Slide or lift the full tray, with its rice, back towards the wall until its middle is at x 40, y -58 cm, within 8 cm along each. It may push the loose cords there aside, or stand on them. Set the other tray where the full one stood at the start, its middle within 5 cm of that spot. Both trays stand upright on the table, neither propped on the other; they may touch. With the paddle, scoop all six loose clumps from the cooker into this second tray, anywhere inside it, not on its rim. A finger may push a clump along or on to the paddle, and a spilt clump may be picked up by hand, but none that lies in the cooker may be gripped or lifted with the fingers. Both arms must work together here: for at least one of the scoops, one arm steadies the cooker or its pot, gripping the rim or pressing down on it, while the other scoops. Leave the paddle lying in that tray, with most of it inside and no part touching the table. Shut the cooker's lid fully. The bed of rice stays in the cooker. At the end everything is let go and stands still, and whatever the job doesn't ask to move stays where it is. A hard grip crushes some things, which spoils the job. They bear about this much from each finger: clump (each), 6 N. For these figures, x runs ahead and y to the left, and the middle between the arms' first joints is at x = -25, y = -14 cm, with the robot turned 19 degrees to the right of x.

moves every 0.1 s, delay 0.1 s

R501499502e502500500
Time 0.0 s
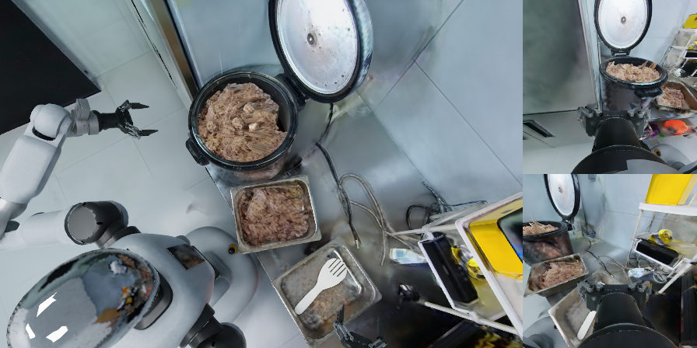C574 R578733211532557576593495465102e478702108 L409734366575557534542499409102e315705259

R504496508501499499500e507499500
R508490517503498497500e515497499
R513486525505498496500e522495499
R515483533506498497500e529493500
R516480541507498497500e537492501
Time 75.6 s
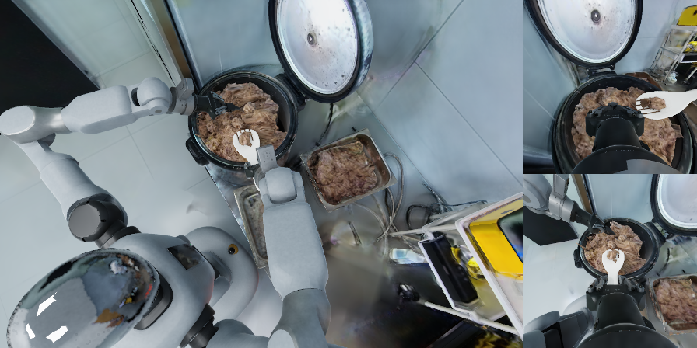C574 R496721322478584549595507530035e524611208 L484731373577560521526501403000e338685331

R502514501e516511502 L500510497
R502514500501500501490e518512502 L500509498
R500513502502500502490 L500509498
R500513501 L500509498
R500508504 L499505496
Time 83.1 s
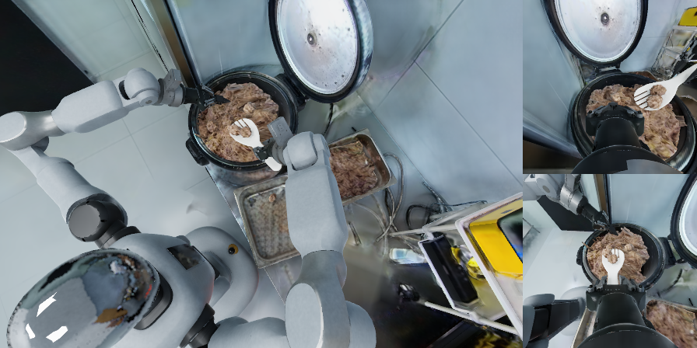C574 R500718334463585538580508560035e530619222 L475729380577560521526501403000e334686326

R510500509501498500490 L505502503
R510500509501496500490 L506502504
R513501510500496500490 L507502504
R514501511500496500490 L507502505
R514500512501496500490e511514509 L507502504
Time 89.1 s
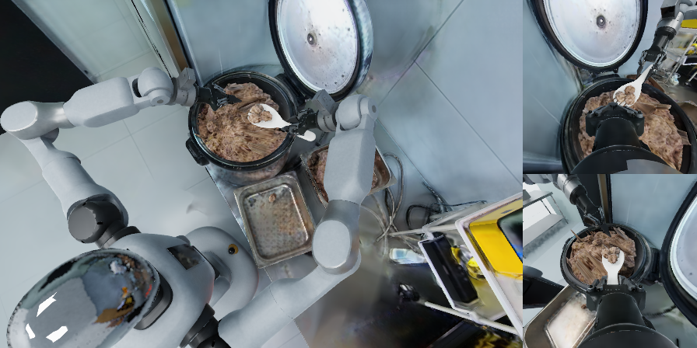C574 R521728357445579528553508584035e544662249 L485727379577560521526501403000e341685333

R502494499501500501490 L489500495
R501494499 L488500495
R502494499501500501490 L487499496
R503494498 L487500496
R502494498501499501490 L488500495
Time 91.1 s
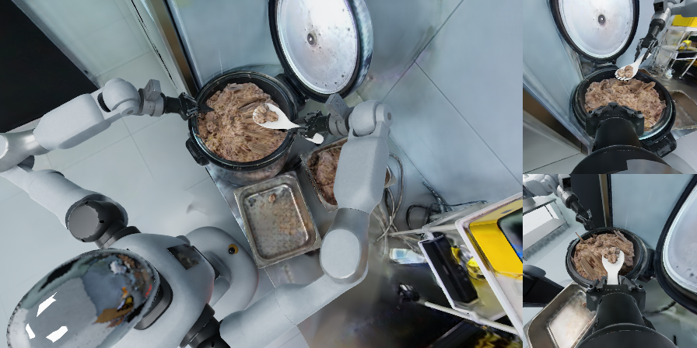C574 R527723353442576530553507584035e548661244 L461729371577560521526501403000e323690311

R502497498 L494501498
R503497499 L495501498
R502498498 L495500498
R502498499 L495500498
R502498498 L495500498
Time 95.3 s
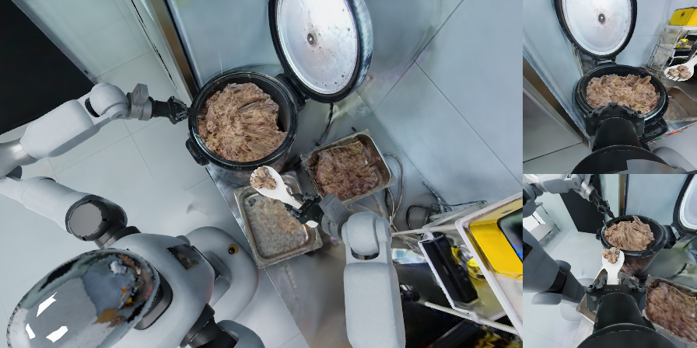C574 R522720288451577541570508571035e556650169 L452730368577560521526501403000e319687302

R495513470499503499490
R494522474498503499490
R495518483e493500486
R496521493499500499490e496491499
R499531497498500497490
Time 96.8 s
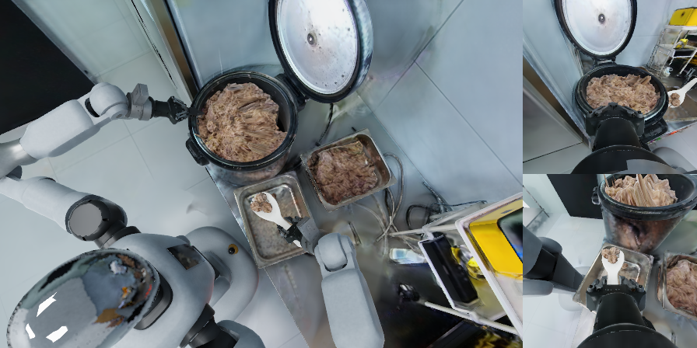C574 R519758277460585535574507567035e557650173 L452730368577560521526501403000e319687302

R498532502496500497490
R496533501495500497490
R495531503493500495490
R495531505491500493490
R492522506490499491490
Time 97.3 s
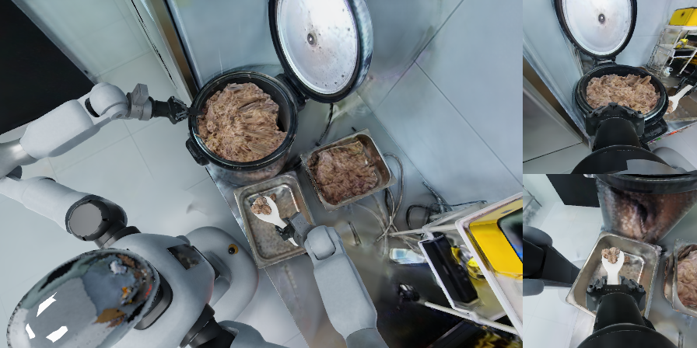C574 R518774278467591527575508565035e559649188 L452730368577560521526501403000e319687302

R492511507489499491490e486477558
R491497509489498490490e475465559
R496491508489498488490
R494486510490499489490
R493484511489499489490e457466549
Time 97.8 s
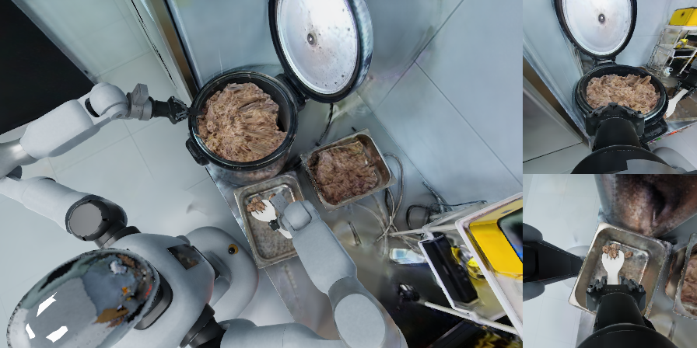C574 R514776280483598507577509564035e551638213 L452730368577560521526501403000e319687302

R499488500494499493490e460465531
R508492487498499495490
R510496477498500498490
R505497482e484483497
R504498486499500500490e481482502
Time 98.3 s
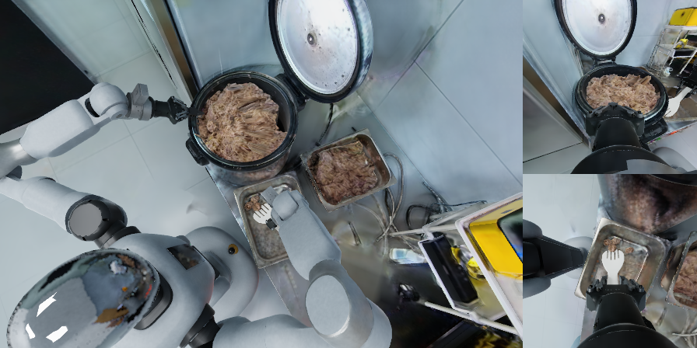C574 R515771277492600499577507564035e539627222 L452730368577560521526501403000e319687302

R504498490
R502499492
R501499492
R502499492499500499490e492493501
R501499494e490493502
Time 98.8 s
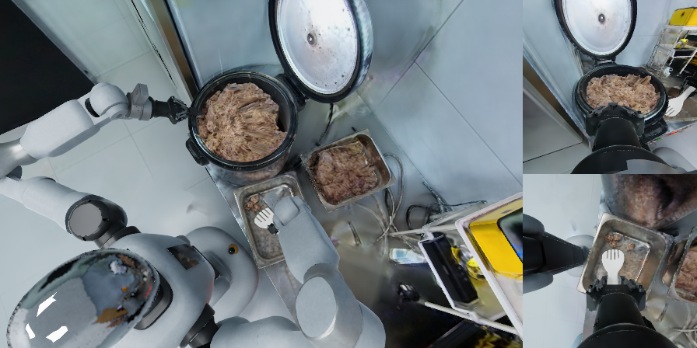C574 R516770273492600498577507564035e535623221 L452730368577560521526501403000e319687302

R501499493
R501499493
R501499493
R501499495
R500500497
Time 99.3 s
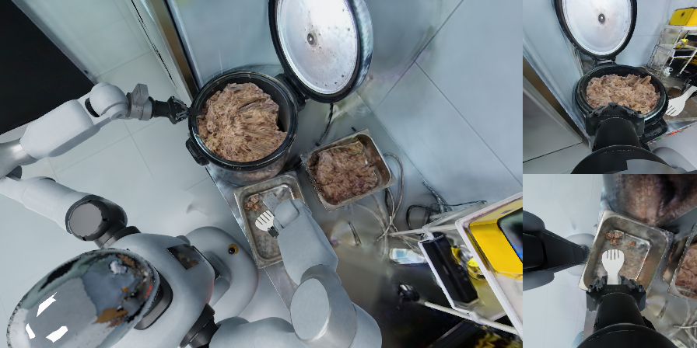C574 R517769270493600497577507564035e532620221 L452730368577560521526501403000e319687302

Re496498502
Re497498503
R500500498
hold
hold
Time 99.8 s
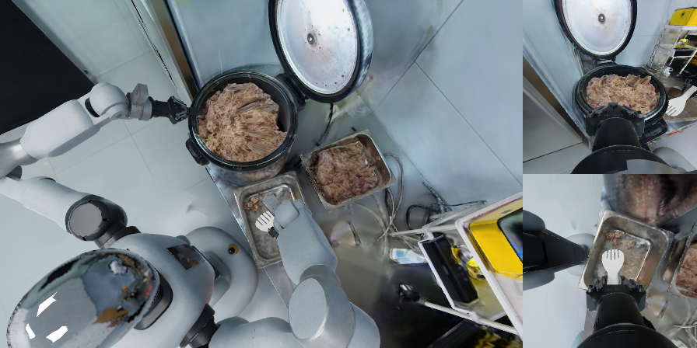C574 R517769270493600497577507564035e532619219 L452730368577560521526501403000e319687302

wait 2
R507480494506500505490
R513460487512500510490
R514448491514502511490
R508446496513502512490e494492425
R506443504514501511490
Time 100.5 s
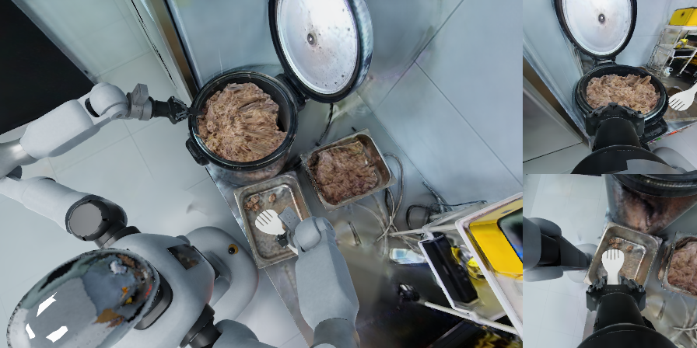C574 R520753266479597512575509566035e533616195 L452730368577560521526501403000e319687302

R507442508514501510490
R504443515512500509490
R504444519511500508490
R499452528510498506490
R495459535508497504490
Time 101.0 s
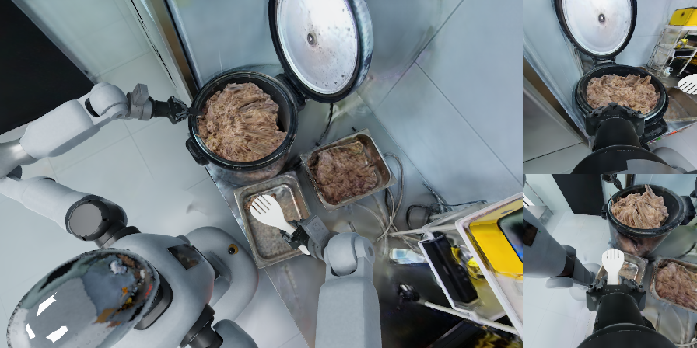C574 R520725272461587530573509568035e530617173 L452730368577560521526501403000e319687302

R489475535504498502490
R486488534502498501490
R485495530
R484498530
R482500531
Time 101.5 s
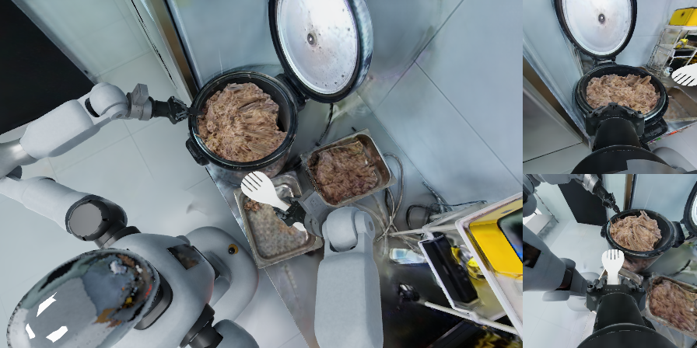C574 R513715288457584534570508571035e531615182 L452730368577560521526501403000e319687302

R481502531499499499490
R488502522
R487502522
R484502528500499500490
R480502532
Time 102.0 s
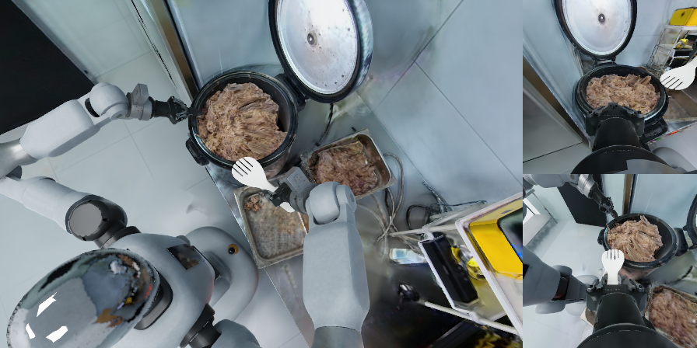C574 R505716301457584533570508571035e529613195 L452730368577560521526501403000e319687302

R488501523
R487501522
R484502528500499499490
R480502531
R486501523e508510519
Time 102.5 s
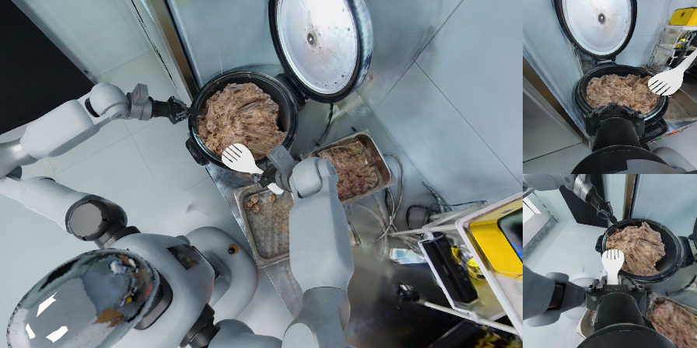C574 R495717315457585531568508573035e528613209 L452730368577560521526501403000e319687302

R489501519e511512514
R489500519
R490500518
R492501514500499499490
R494500512e505507511
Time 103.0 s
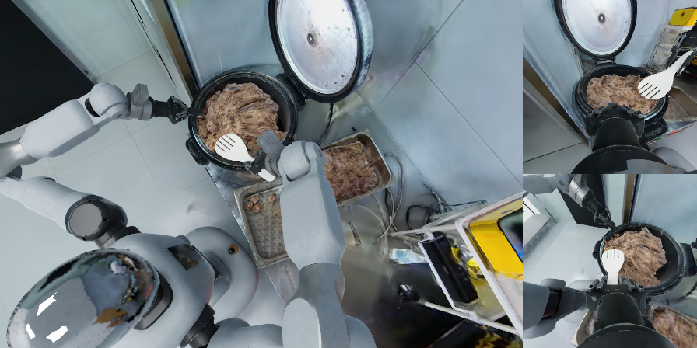C574 R491717322457585531568507573035e529616217 L452730368577560521526501403000e319687302

R494500510e508508508
R495499509
R497499507
R497500506
R496501506
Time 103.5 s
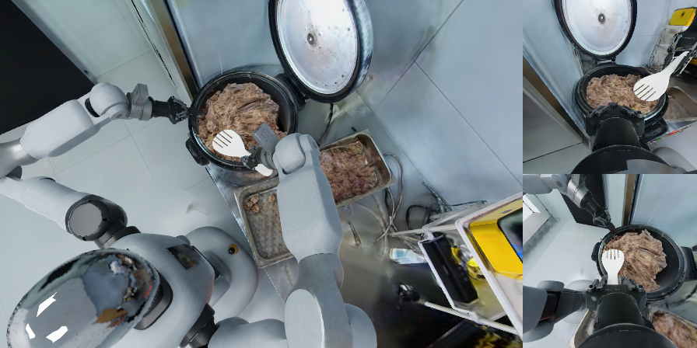C574 R489717326458585531567507573035e530618220 L452730368577560521526501403000e319687302

R496501506
R497500506e504506505
R498500505e505505504
R499499503
R500499502
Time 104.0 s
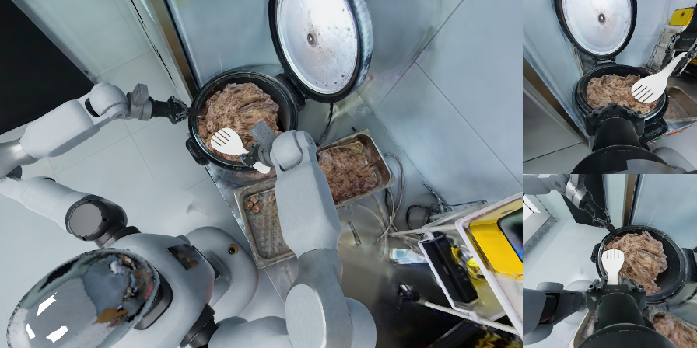C574 R487718327458585530567507574035e530619222 L452730368577560521526501403000e319687302

R501499502
R500499502
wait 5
R498502503497500497490 L501506499
R495504505494500494490 L501512497
R492503506495499495490 L500514496
R492502507495500494490 L501513496
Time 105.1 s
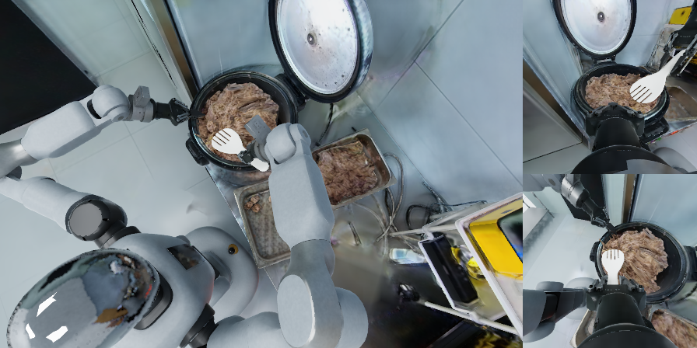C574 R486719329462589526568508573035e527618226 L453732368578560521526501403000e319687302

R493504508493500492490 L502514497
R493502506495499494490 L501510497
R495501507 L502505496
R494502507 L503503496
R492504507 L505504495
